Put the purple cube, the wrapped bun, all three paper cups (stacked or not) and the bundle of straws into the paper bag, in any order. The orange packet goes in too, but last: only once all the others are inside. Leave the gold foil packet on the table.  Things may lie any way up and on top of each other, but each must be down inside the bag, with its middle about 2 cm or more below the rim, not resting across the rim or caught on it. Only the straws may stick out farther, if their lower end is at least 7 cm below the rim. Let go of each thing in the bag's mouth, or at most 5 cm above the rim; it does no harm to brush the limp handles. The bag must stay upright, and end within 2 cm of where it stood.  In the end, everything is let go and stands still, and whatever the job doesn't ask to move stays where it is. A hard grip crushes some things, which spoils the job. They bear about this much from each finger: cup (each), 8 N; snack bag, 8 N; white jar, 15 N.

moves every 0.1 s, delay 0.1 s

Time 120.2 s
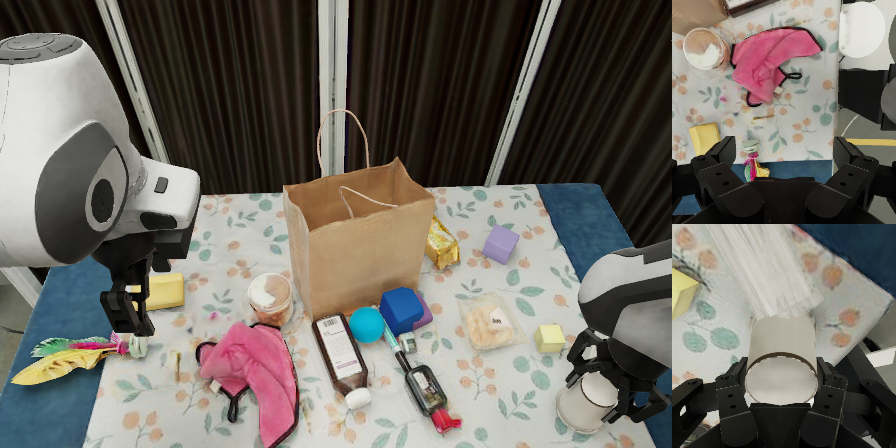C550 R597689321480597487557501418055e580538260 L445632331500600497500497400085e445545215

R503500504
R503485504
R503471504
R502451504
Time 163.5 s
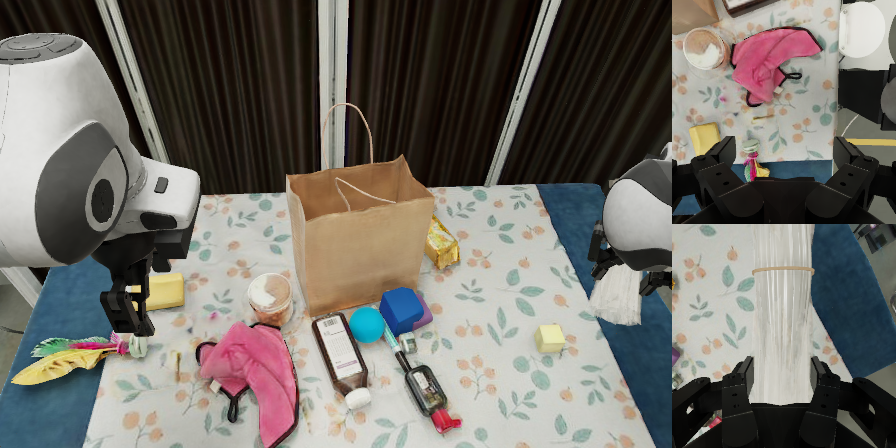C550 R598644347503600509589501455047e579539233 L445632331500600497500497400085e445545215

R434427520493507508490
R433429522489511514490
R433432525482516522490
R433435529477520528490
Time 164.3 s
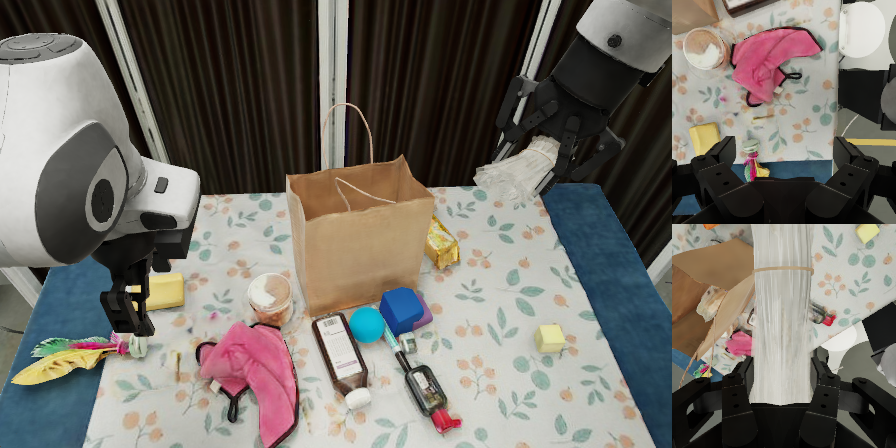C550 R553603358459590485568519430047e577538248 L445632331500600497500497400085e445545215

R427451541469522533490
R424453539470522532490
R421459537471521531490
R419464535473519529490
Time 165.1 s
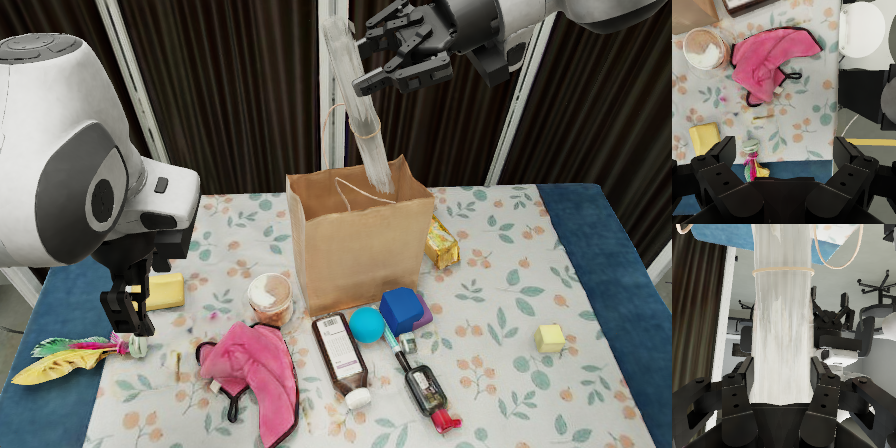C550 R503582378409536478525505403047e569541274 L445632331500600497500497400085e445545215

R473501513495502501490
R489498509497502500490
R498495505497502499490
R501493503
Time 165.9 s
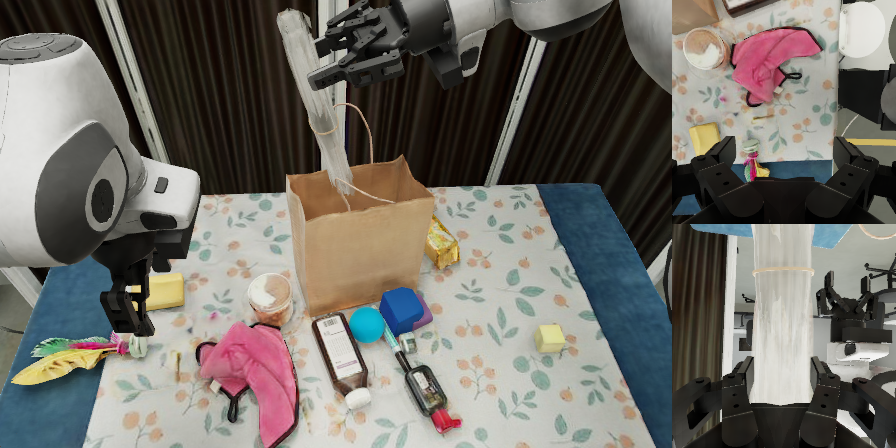C550 R494583382408533479523500403047e566543278 L445632331500600497500497400085e445545215

hold
hold
hold
R500501498
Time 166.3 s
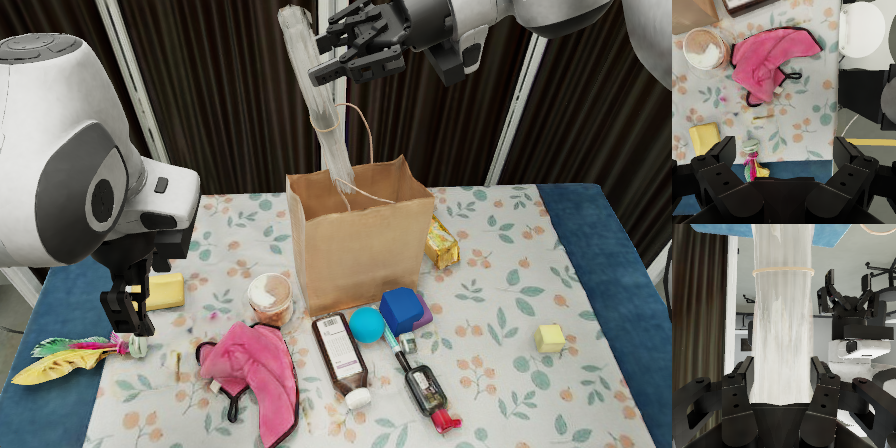C550 R494582382408533479522499402047e567543278 L445632331500600497500497400085e445545215

R500501498
R500501498
R500501498
R500501498
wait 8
R501515499
R501529499
R500548500
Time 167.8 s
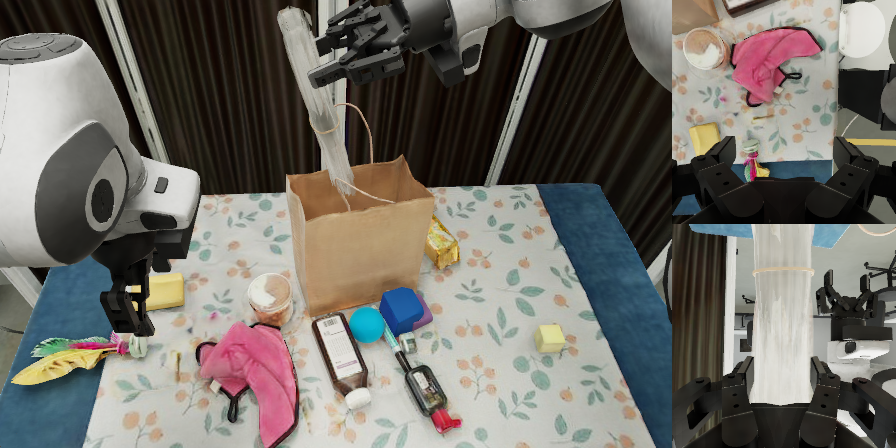C550 R494583381408533478522499403047e566543278 L445632331500600497500497400085e445545215

R500562502
R500570504
R499572504
R498561504
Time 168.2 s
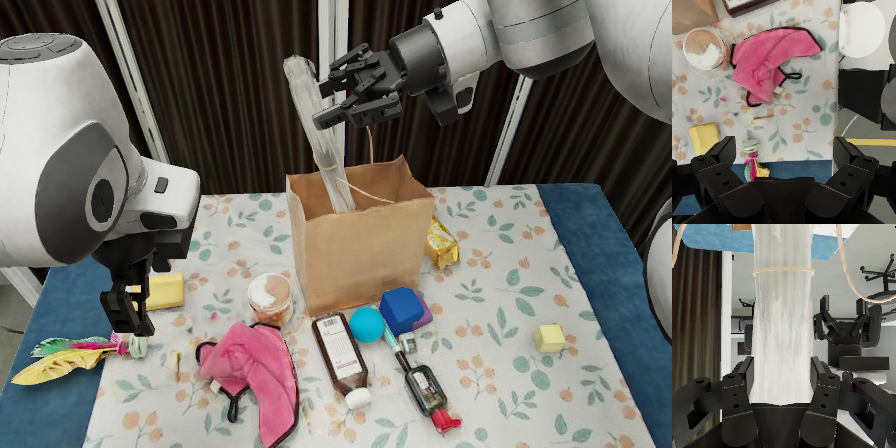C550 R495600380409533477524497403047e565544281 L445632331500600497500497400085e445545215

R497549505503501501490
R496528506503501502528
R495512506503502502528
R495501507503503502527
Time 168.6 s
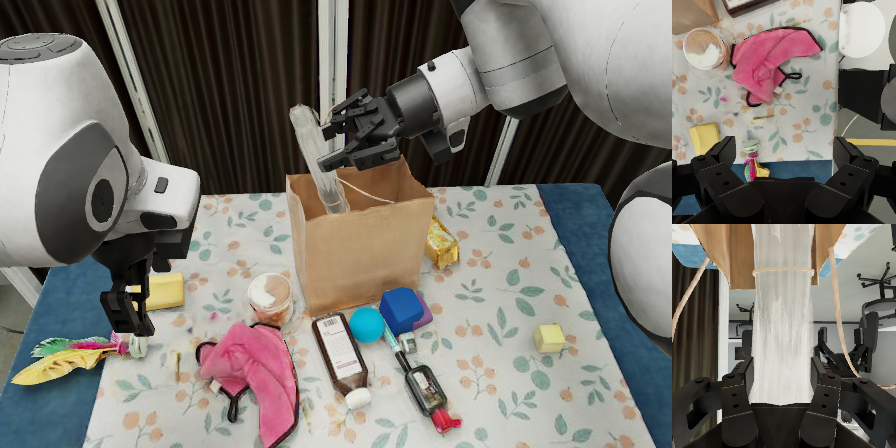C550 R495615380409534476525497403052e564546286 L445632331500600497500497400085e445545215

R495497507503503502518
R495497507503503502509
R495497506503503502500
R496498504502502502500
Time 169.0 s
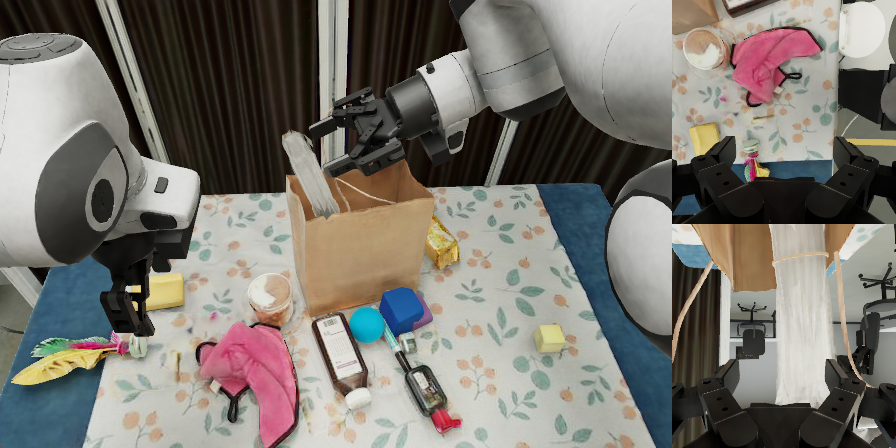C550 R495615381409534477524498403075e564546286 L445632331500600497500497400085e445545215

R498499502
hold
R502500500
R502500499
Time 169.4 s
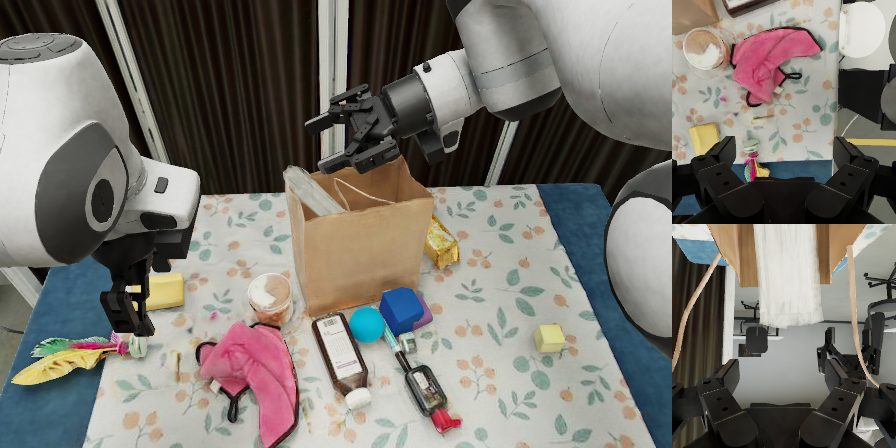C550 R493615382408533478523500403075e564546286 L445632331500600497500497400085e445545215

R502500499
R500500498
hold
R512495501500500500510
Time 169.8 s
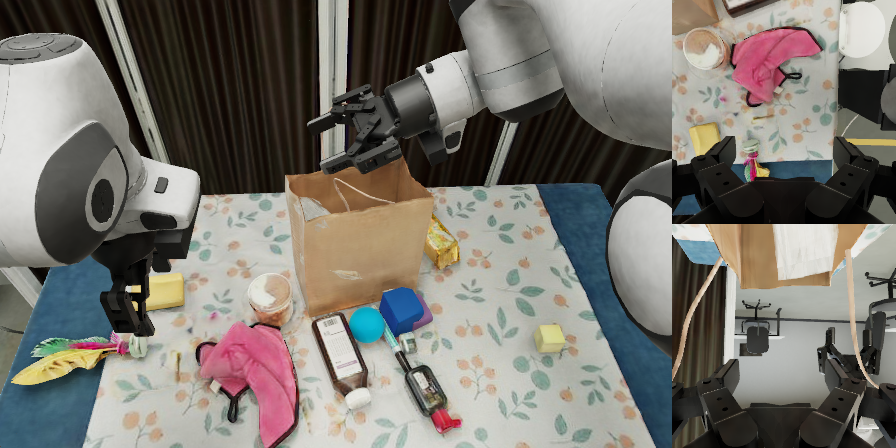C550 R494615382408533479522500403075e564546286 L445632331500600497500497400085e445545215

R525490504500500500510
R537487507500500500506
R544485509
R548488519
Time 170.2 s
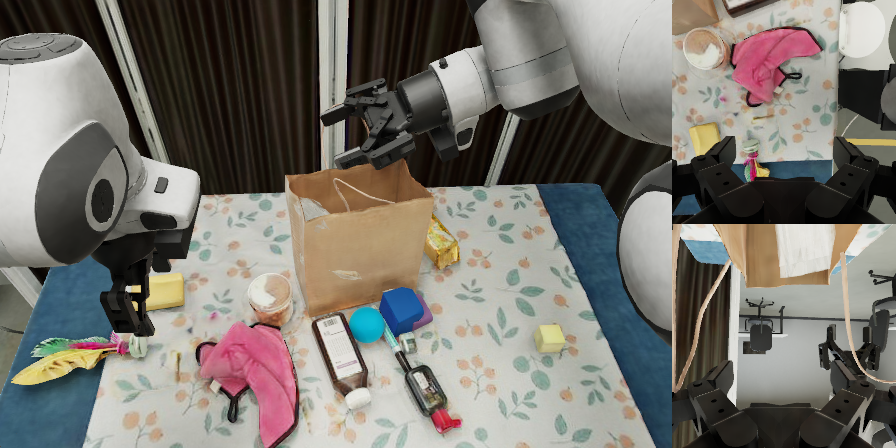C550 R500613384407531481520500402085e566546286 L445632331500600497500497400085e445545215

R549492530500496498500
R555505544499496497500
R561518557498495496500
R563540562497495496500
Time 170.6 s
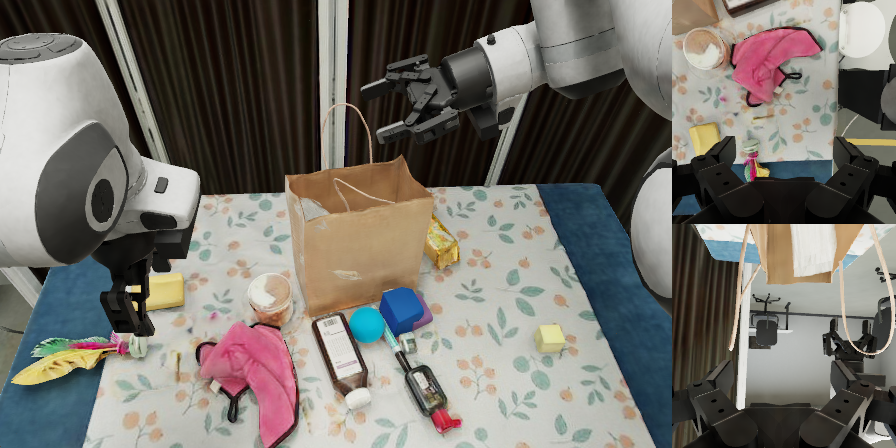C550 R514607392406530484518503402085e569548290 L445632331500600497500497400085e445545215

R562557563497494496500
R554574556498494488500
R546585550499494480500
R536592540501495468500
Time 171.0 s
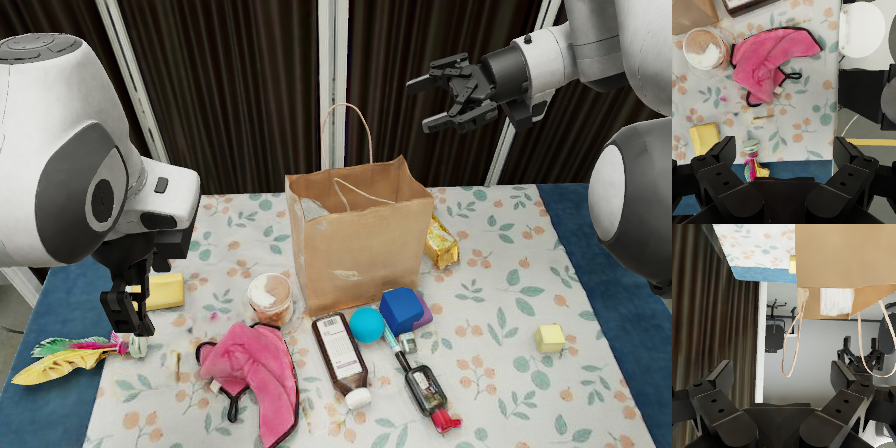C550 R533621409407533486516502401085e573560306 L445632331500600497500497400085e445545215

R528593534503497458500
R520593527504498452500
R513592520505499449500
R507586512504499455500
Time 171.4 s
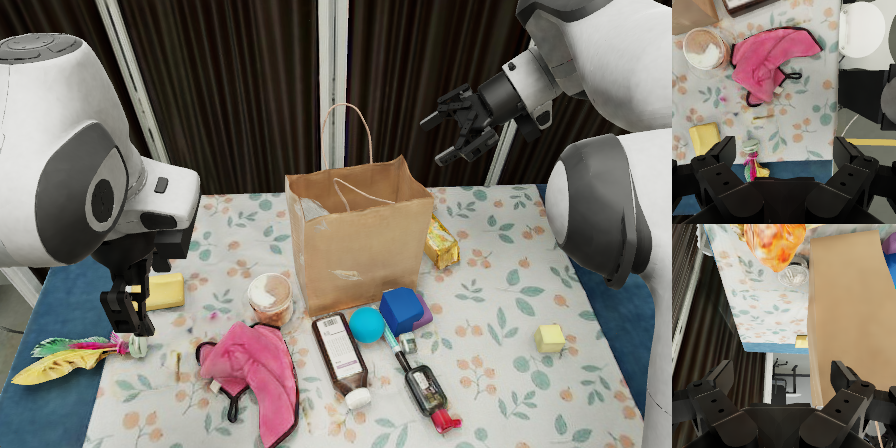C550 R542648418425565489515501401085e570569314 L445632331500600497500497400085e445545215

R504582504503500462500
R504568498501501473500
R507555496499501482500
R511534497498501489500
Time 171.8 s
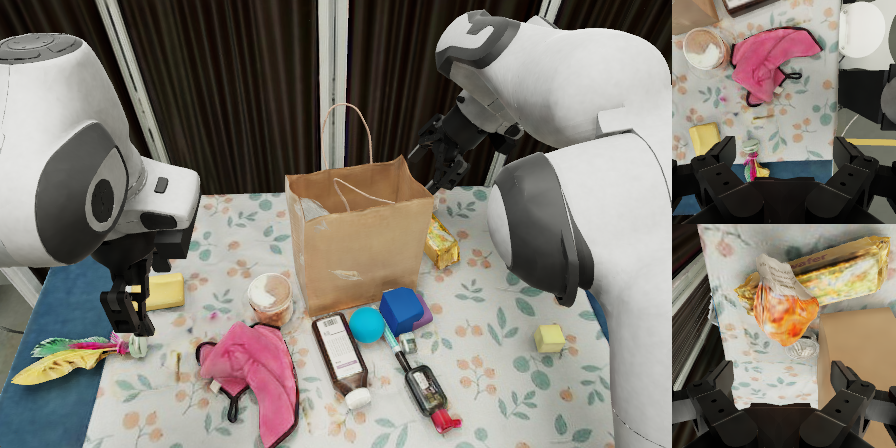C550 R540670420450586494516502401085e559570314 L445632331500600497500497400085e445545215

R513518499498501492500
R512508501499500493500
R509504502499499494500
R506503502499499494500
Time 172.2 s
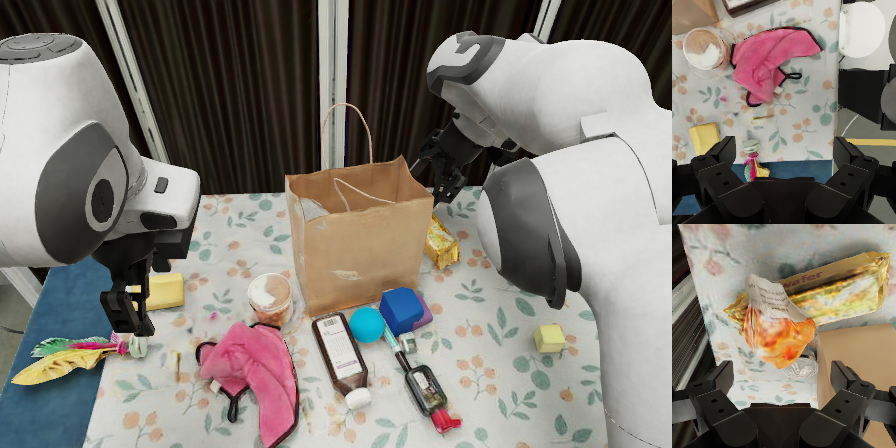C550 R541676419453588494514501401085e557571314 L445632331500600497500497400085e445545215

R505503501499499495500
R503503502499499495500
R501503503499500497500
R500502503
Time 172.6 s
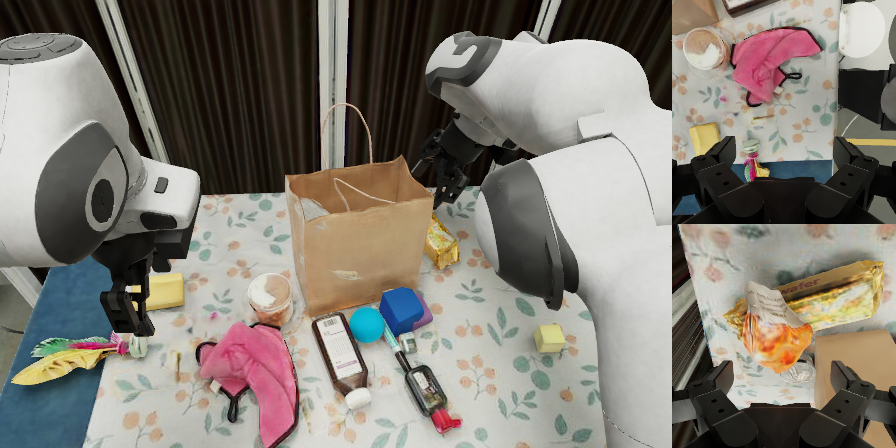C550 R543676419456589493515500401085e557571314 L445632331500600497500497400085e445545215

R501502504
R502502504
R502502503
R501502501
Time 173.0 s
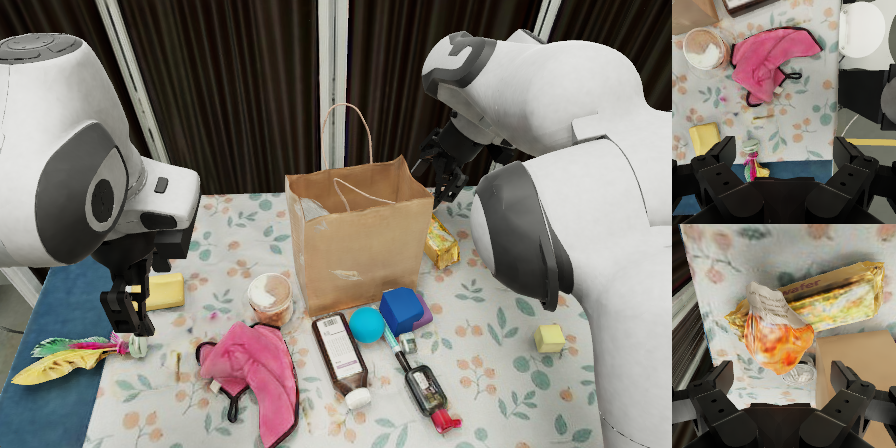C550 R543677420457590493515500401085e556572314 L445632331500600497500497400085e445545215

hold
hold
R499498499
R499498499
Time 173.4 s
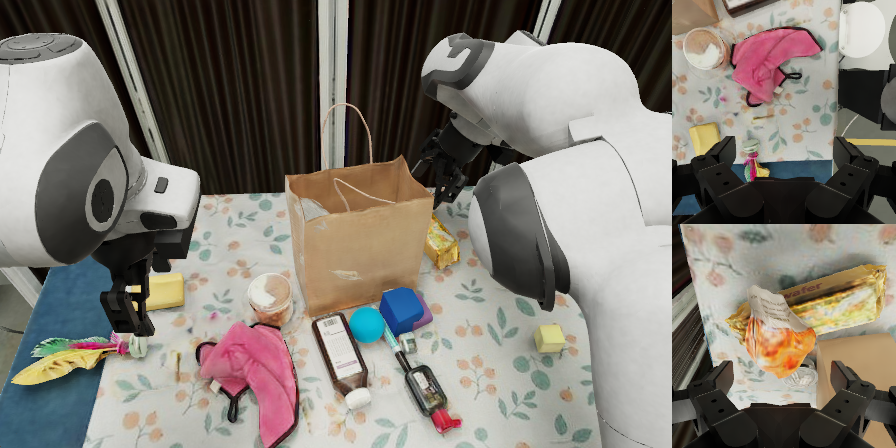C550 R543677420457590493515500401085e556573315 L445632331500600497500497400085e445545215

R499498499
R499498499
R499498499
R499498499
R499499499
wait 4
R494509499500498500500
R490518499500496500500
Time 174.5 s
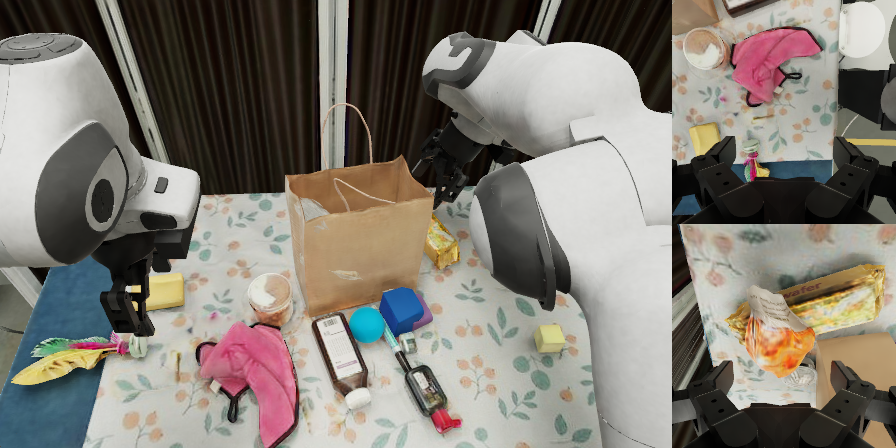C550 R543677420457590493515499401085e556573315 L445632331500600497500497400085e445545215

R492528499500496500500
R496535501501497499500
R501538503502497499500
R503536505503498499500
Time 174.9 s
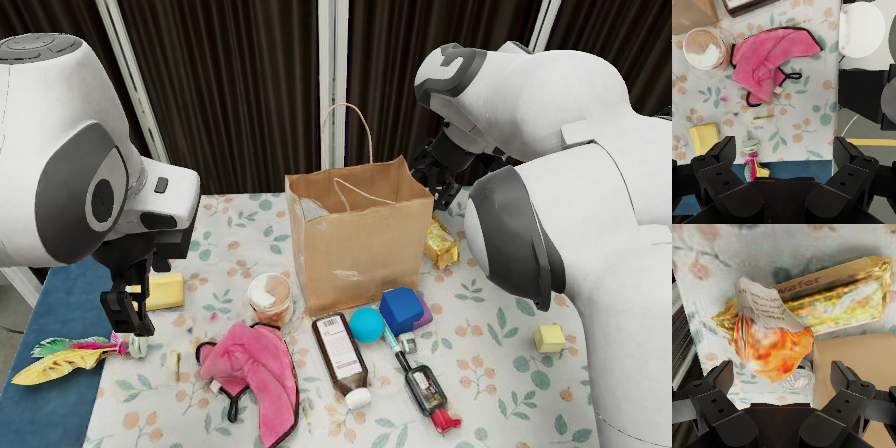C550 R540683418457590490517497401085e556575316 L445632331500600497500497400085e445545215

R503526507503498500460
R502515508503499500460
R501507509504499500460
R500503508504499500460
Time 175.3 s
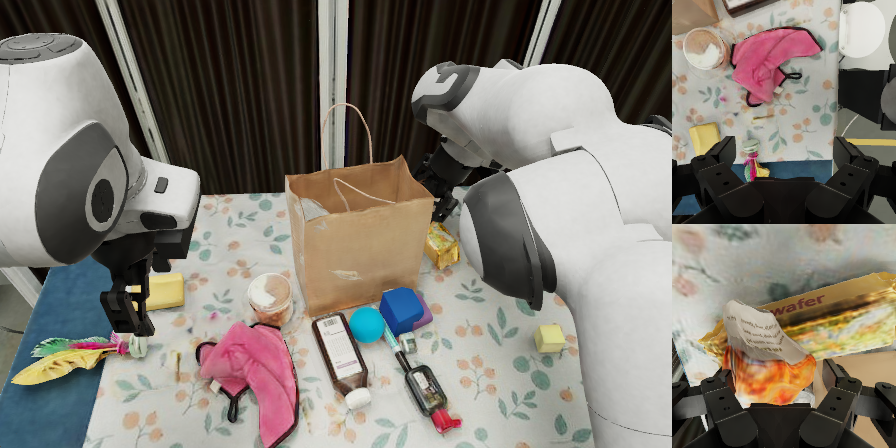C550 R541690418457590489518497402066e556578318 L445632331500600497500497400085e445545215

R500505506503499500468
R500506505503499500470
R500505504503500500470
R500505504502500500470
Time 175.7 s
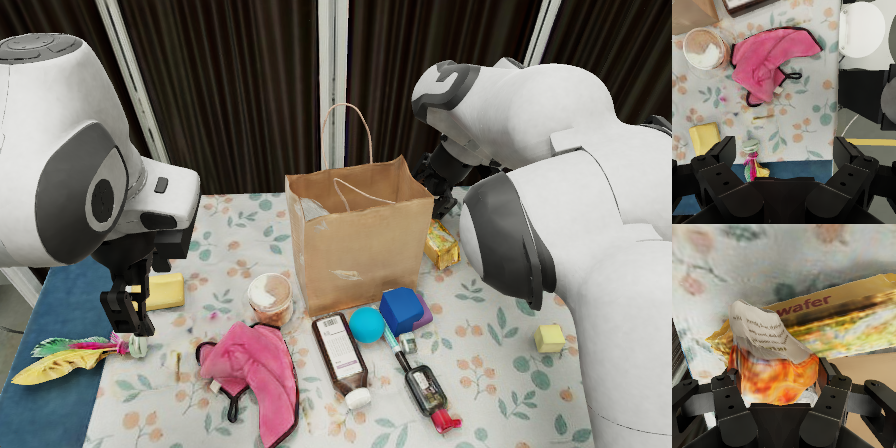C550 R541689419457590490518498402060e556578319 L445632331500600497500497400085e445545215

R500505502
R500504501
R500504500
R500504500
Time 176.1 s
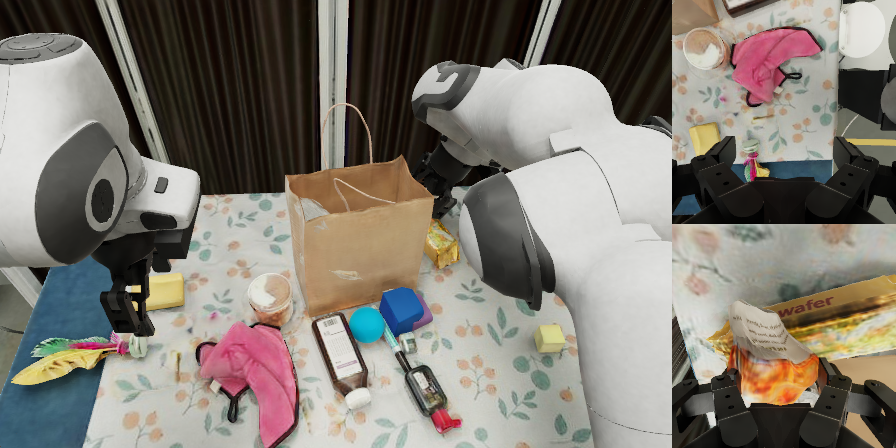C550 R541690419457590492518500402060e556578319 L445632331500600497500497400085e445545215

R500492500
R500481500
R502458501
R503436501
R506414500
R510399497
